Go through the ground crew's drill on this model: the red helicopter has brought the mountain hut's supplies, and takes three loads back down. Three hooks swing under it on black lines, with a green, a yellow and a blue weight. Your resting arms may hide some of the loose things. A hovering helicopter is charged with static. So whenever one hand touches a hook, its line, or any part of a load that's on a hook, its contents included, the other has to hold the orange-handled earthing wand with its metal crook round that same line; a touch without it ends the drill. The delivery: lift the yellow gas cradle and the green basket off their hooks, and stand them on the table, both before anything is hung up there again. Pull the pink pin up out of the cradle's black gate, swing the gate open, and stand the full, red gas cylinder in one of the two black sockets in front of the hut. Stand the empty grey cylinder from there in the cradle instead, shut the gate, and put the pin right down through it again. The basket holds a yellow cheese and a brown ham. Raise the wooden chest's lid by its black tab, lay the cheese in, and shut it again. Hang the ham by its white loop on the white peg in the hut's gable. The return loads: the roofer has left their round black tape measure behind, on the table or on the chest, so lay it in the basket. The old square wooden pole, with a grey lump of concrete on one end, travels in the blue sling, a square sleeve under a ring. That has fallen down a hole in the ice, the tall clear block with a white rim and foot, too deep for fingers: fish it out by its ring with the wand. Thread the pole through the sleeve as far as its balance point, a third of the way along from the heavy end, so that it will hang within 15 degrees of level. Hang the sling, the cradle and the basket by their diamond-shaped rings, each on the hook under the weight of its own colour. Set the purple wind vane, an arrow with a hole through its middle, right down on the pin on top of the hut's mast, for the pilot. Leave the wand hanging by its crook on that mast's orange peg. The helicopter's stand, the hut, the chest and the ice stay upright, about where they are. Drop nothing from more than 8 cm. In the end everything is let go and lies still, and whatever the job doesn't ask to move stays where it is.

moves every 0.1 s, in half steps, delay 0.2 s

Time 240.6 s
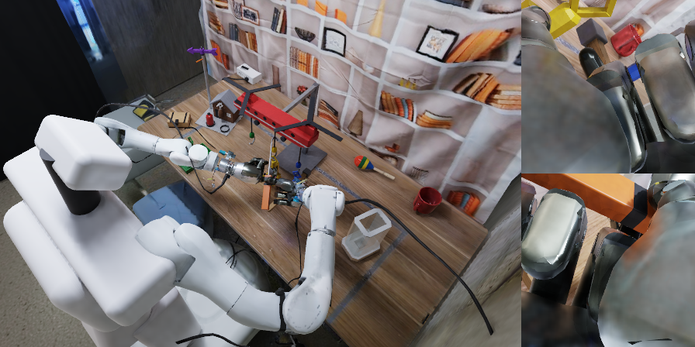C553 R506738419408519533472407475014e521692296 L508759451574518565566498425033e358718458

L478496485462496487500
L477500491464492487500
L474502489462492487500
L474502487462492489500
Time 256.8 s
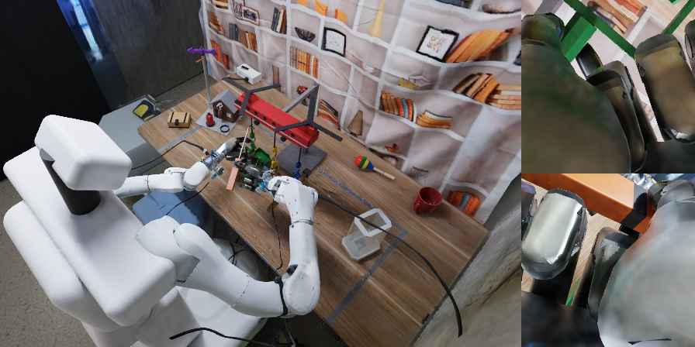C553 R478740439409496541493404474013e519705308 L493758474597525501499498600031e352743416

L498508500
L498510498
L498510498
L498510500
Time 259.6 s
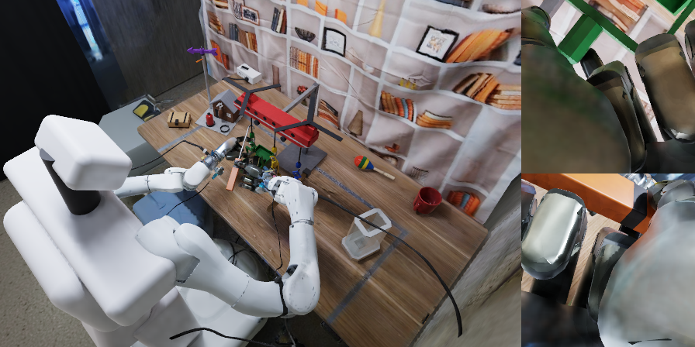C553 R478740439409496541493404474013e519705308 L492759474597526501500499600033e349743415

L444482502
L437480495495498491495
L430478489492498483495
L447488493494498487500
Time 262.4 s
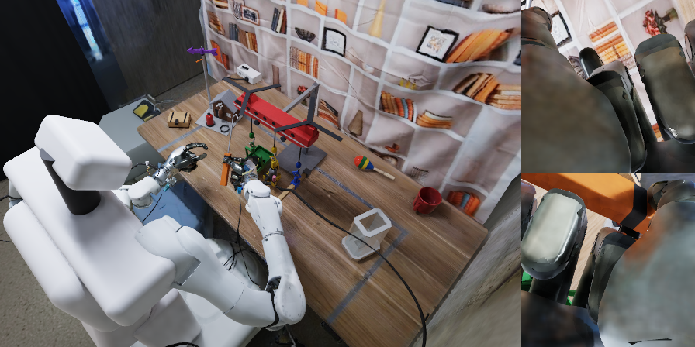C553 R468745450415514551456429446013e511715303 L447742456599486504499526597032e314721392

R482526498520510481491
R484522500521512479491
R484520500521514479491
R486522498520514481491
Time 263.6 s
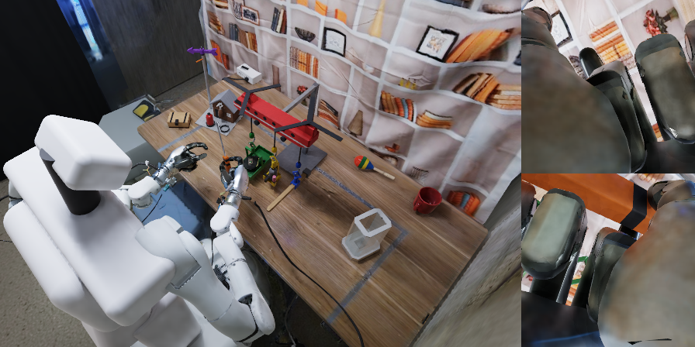C553 R466751453447520583415494447013e493732300 L447742456599486504499526597032e314721392

R492516501508510487491
R494516501e482510500
R496506501
hold
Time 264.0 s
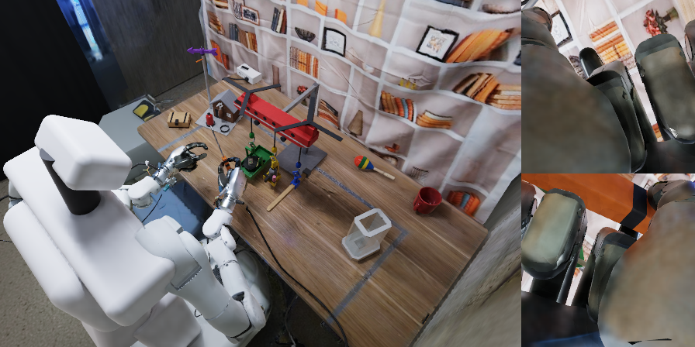C553 R465753453456519588412507454013e488736303 L447742456599486504499526597032e314721392

hold
hold
L526496500
L547492502498502500500
L545490502
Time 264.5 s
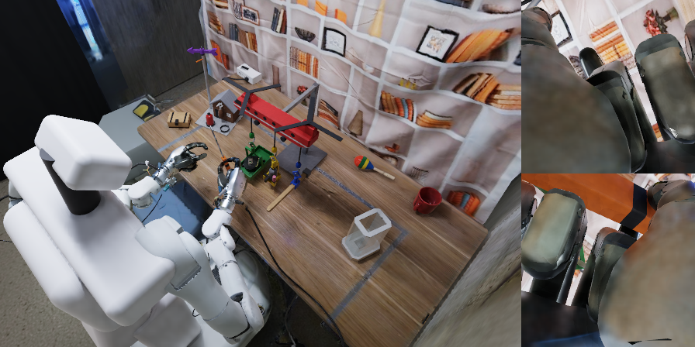C553 R465753453456519588411507454013e487736302 L450742456599486504499526597032e316723392

L536490501
L532494500
L530494498
L524496499
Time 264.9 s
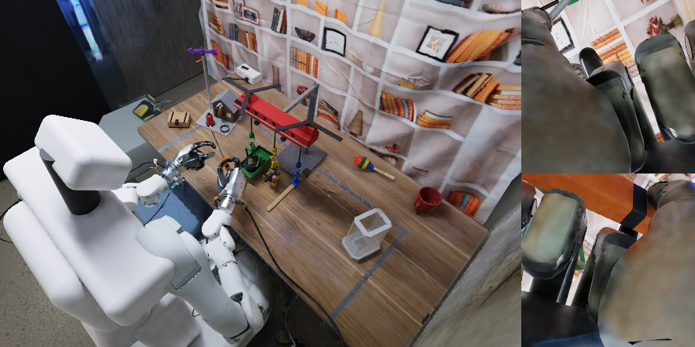C553 R465753453456519588411507454013e487736302 L456740457599486504500526596032e320727393

L514498500
L512500500
L512500500
L514500500
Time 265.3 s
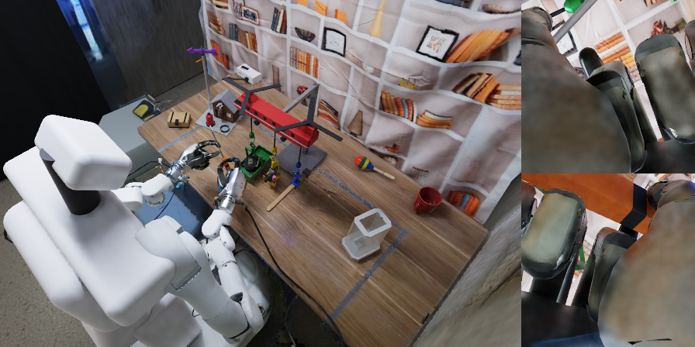C553 R465753453456519588411507454013e487736302 L460739457599486503500526596032e323730393

L510502501
L510502499
L510502499
L506504499
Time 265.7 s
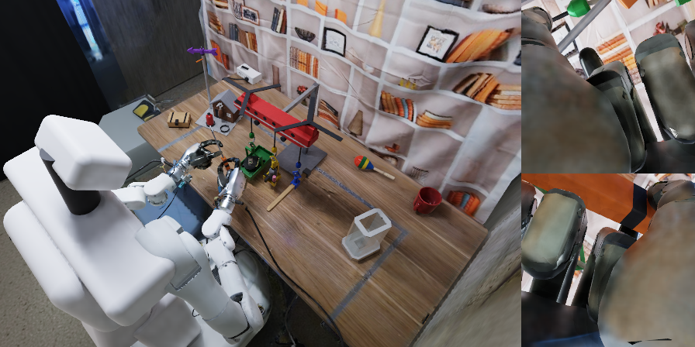C553 R465753453456519588411507454013e487736302 L462739457599486503500526596032e325731393

hold
L500504500
L500504500
L500504500
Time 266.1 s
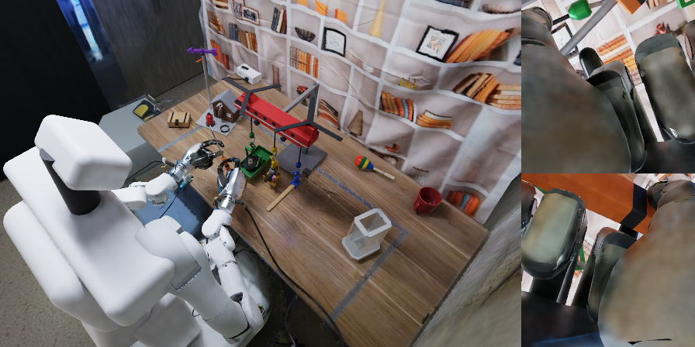C553 R465753453456519588411507454013e487736302 L463739457599486504500526596032e325732393

L500504500
L500504500
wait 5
L500502500500500500470
L500500500500500500470
hold
hold
hold
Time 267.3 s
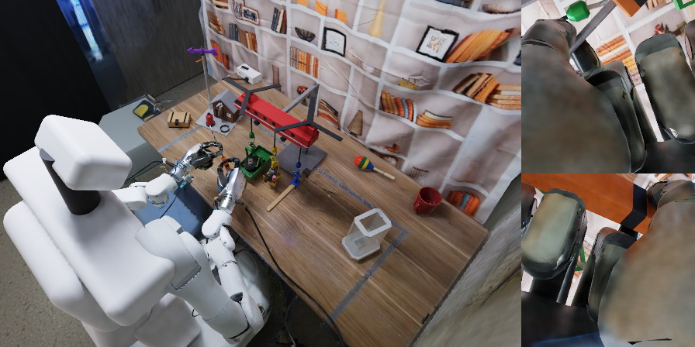C553 R465753453456519588412507454013e487736302 L463739457599486503500526596001e325732393

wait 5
R502500500500500500525
R502500500500500500525
R500500500500500500515
hold
hold
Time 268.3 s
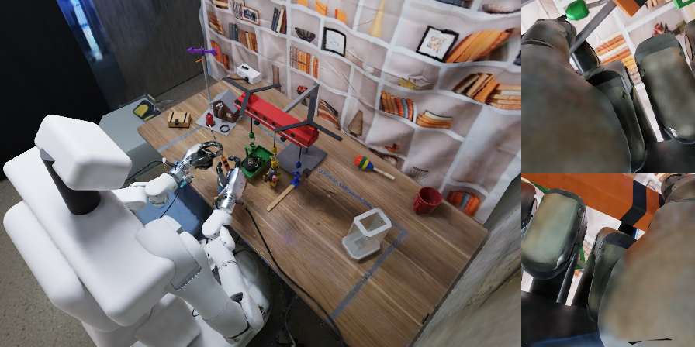C553 R466753453456519588411507454031e487736302 L463739457599486504500527596001e325732393

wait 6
R508498483
R516494468
R523486448 L482504515502498502500
R524476438 L464506531505494503500
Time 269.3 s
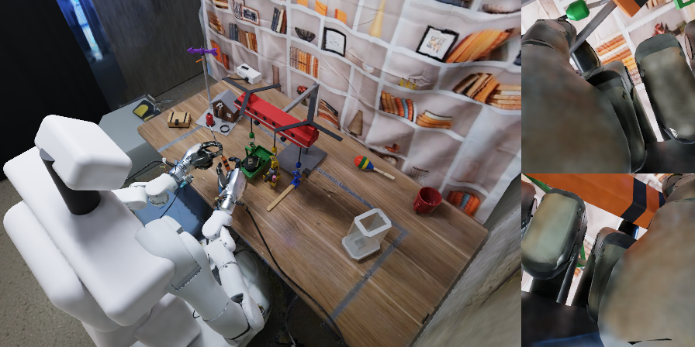C553 R467753450456519588412507454031e488734299 L463739457599486504500526596001e325731394

R516480453e497480450 L467506527503494506500
R510474456e493478448 L466506535505492507500
R512466444 L460504548507490507500
R512466444 L458506550507488507500
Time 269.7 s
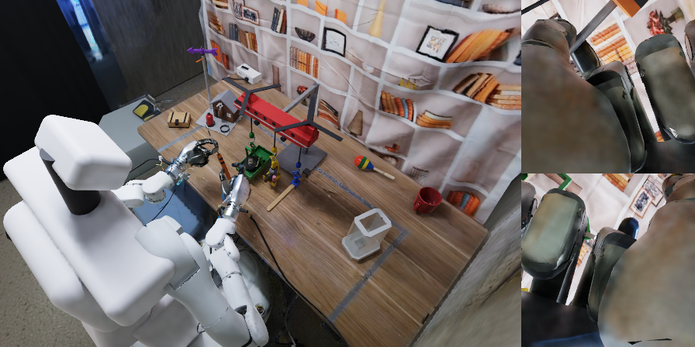C553 R470748441456519588412507454031e491728290 L457740462599489507496524597001e322729394

R507462449 L459506554507488507500e494494489
R503458449 L458506558507488507500e497496490
R502462455e500462456 L461504556505488507500
R499480476e488484471 L463504556505488507500
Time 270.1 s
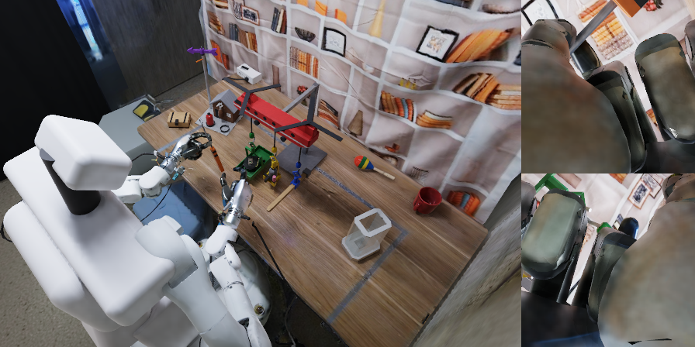C553 R472740429456519588412507454031e492721280 L448740474599493515487518597001e320728394

R501494490 L462502562507488507500
L465504557505490505500
L468502559505490505500
L467500565507490505500
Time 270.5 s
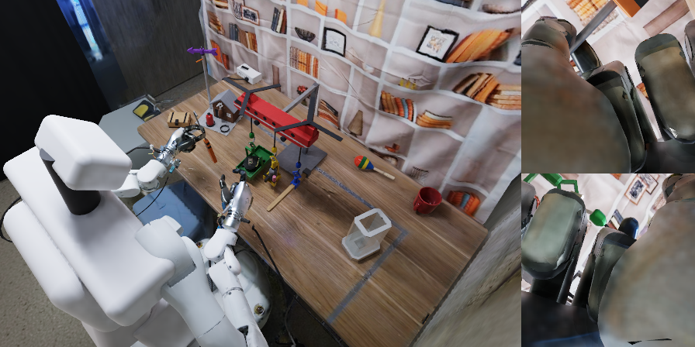C553 R472739427456519588411507454031e492718277 L442741483598496521480515597001e320727395

Re485506494 L472500560505492505500
Re483508492 L472498560505490505500
L471496565505490505500e512510511
L474498560505490505500
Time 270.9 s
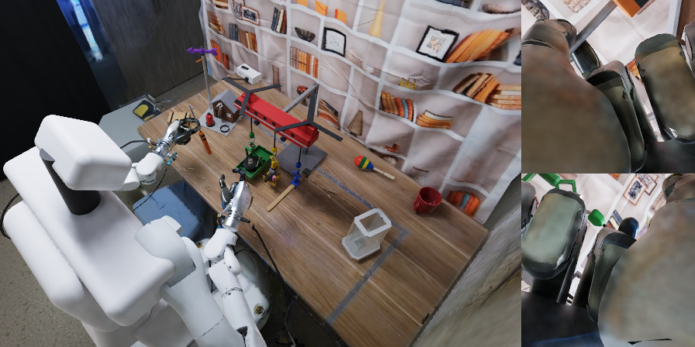C553 R472738427456519588412507454031e491719276 L436741495596499527473511596001e320728397

L474498562505490503500
L473498568505490503500
L474498564505492505500
Re487506496 L476496564503492506500
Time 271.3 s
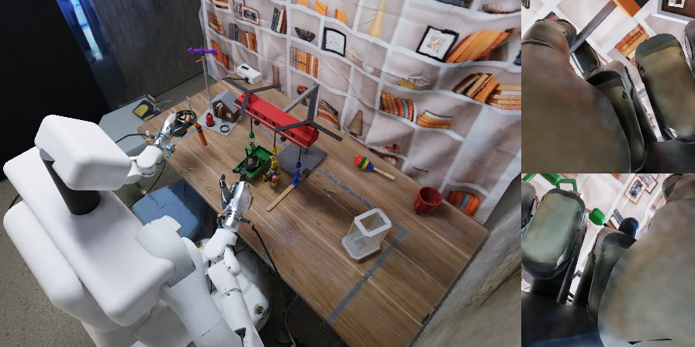C553 R472738427456519588411507454031e489719276 L431741507594501533467508594001e322729400

Re485508494 L477496570503490504500
L480496563505490503500
L482496563503490504500
L481496569503490504500
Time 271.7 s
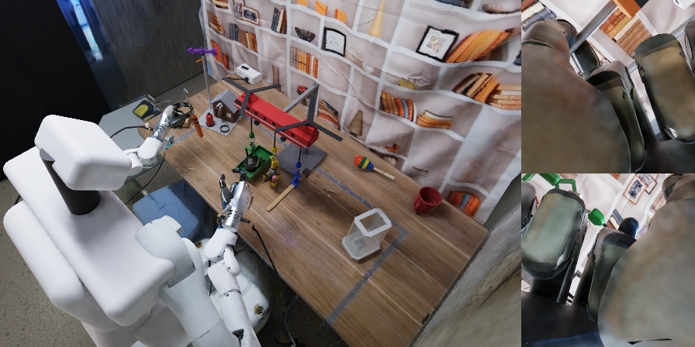C553 R472738427456519588412507454031e488720275 L427741519592503539461505592001e325731405

L485494565503492504500
L487494566503490504500
L485496571503490504500
L487494566503490504500
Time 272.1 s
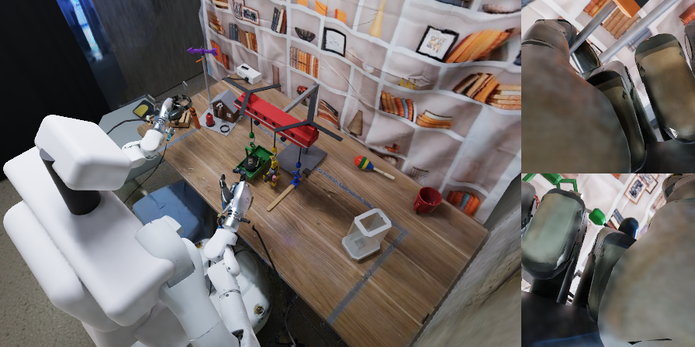C553 R472738427456519588411507454031e488720275 L423741533589505545455502589001e329733412

Re489506495 L491494568501490504500
Re487506496 L494494572501490504500
L495494565501490504500
L501496563499490504500
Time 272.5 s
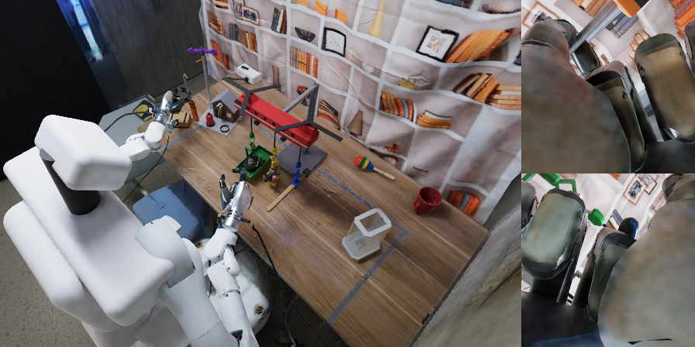C553 R472738427456519588412507454031e487720275 L421741545586507550450501586001e334734418

L506498560499490504500
L508496555501490504500
L506496542500492502500
L509498533500494502500
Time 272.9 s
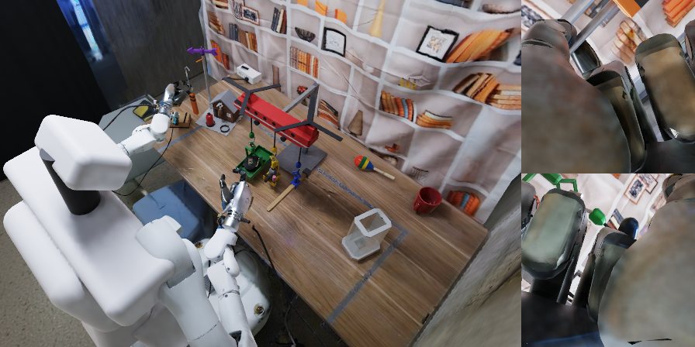C553 R472738427456519588411507454031e486721274 L422741556582511556444500583001e340735425

L510500527498494502500
L509500523
L509498519500496502500
L506502517
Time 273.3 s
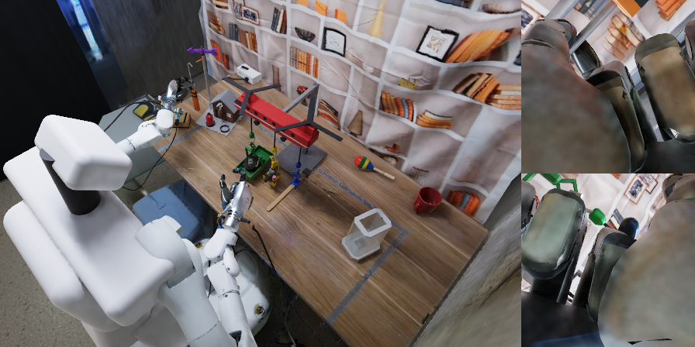C553 R472738427456519588411507454031e486721274 L423741562580512558441500581001e344736429

L508500515500496502500
L506500515
L508500513500496502500
L503502508
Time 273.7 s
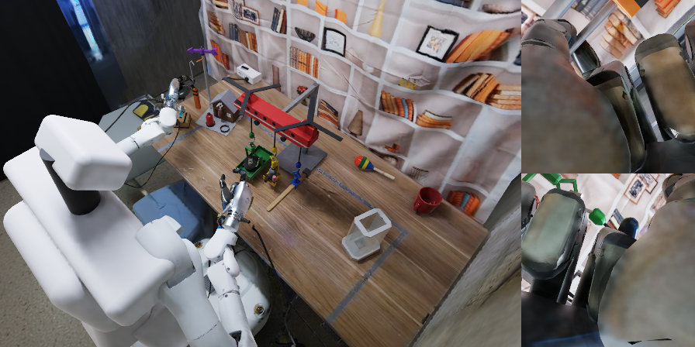C553 R472738427456519588411507454031e486721274 L424741565579513560439499580001e347736432

Re492504497 L503500504
Re492504497
hold
hold
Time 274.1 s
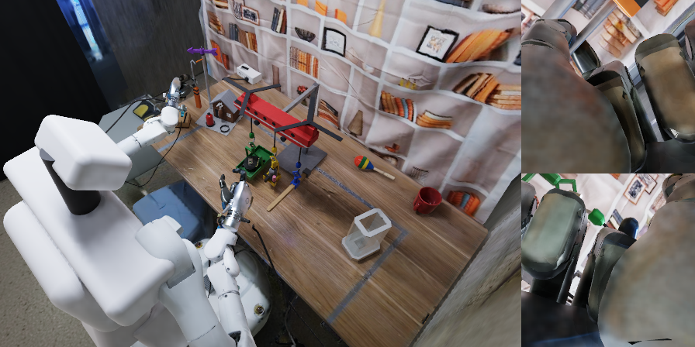C553 R472738427456519588412507454031e486721274 L425741565578513561439499579001e349736433

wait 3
L507502509
L515502518
L517504524
L517504524
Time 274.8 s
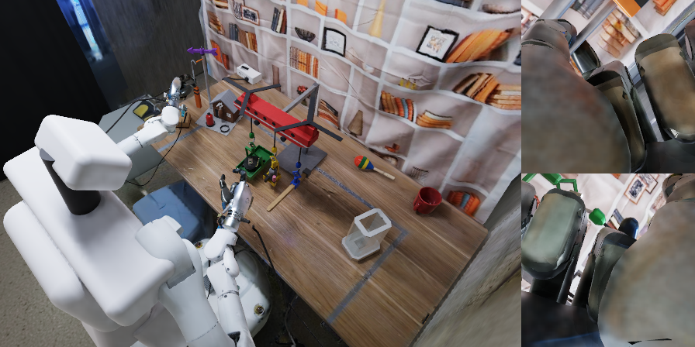C553 R472738427456519588411507454031e485721274 L426742567578514562438498578001e350736434

L515508524
L515506522
L512504516
L510504513
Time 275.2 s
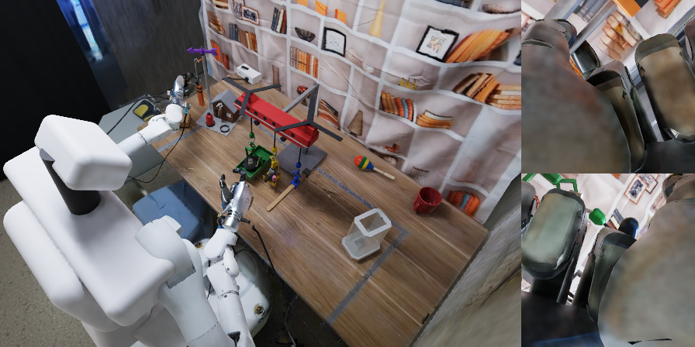C553 R472738427456519588411507454031e485721274 L429743572578514562438498578001e354736437

L508506511
L508506511
L507504509
L505506505
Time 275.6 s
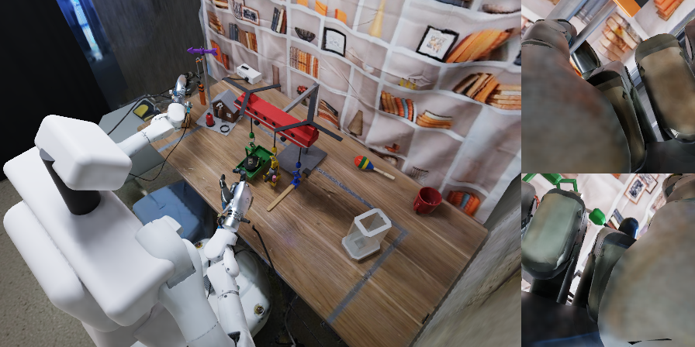C553 R472738427456519588411507454031e485721274 L430744575578514562438498578001e357735439

L504510501
L504508499
L502504500
hold
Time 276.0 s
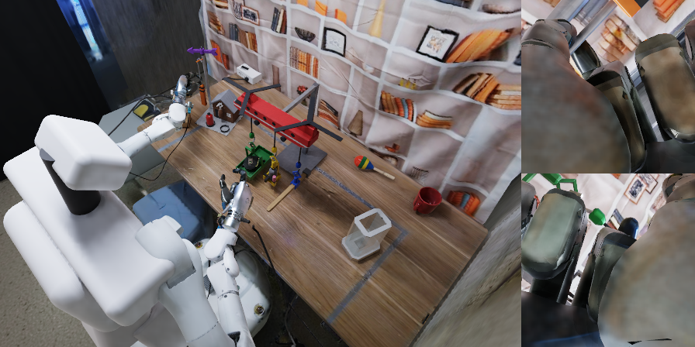C553 R472738427456519588411507454031e485721274 L430746575578514562438499578001e358735440

hold
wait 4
L500498500500500500536
L500498500500500500536
L500500500500500500521
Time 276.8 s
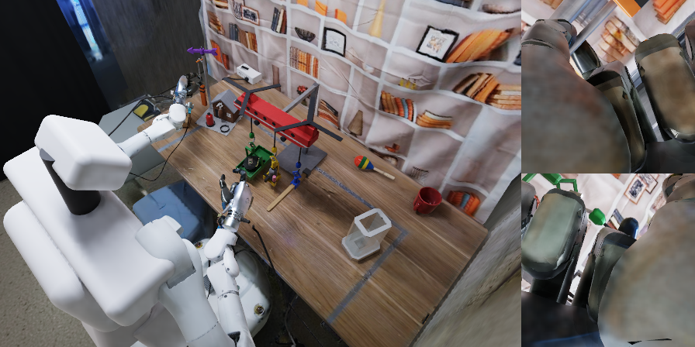C553 R472738427456519588411507454031e485721274 L431746575578514561438499579013e358735440

hold
hold
hold
hold
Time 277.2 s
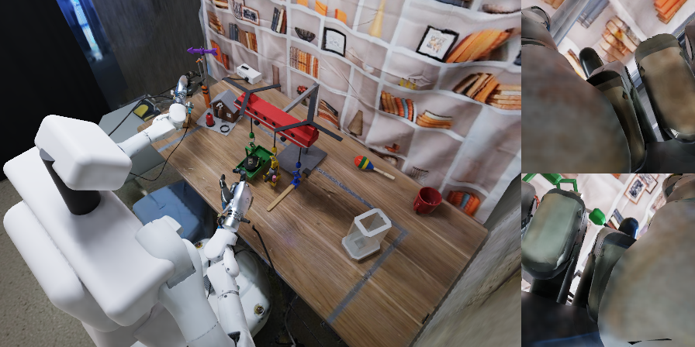C553 R472738427456519588411507454031e485721274 L431745575578513561438498579033e358735440

hold
hold
hold
hold
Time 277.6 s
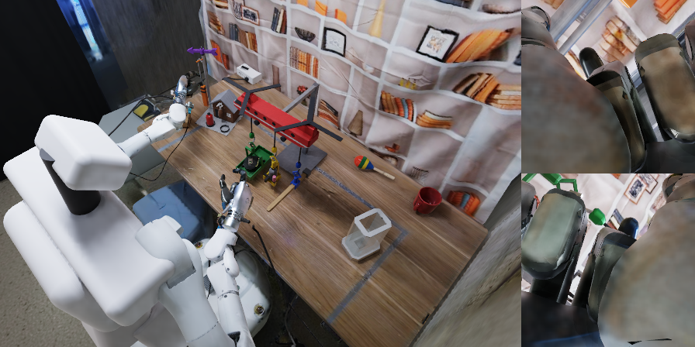C553 R472738427456519588411507454031e485721274 L431745575578513561438498579033e358735440

hold
L489498491
L477496481
L462494471
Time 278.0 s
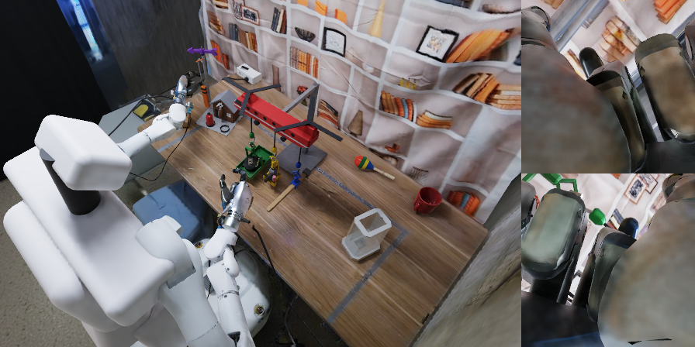C553 R472738427456519588411507454031e485721274 L430745575578513561438499579033e357735439

L453494464
L444488457
L439484454
L444484459
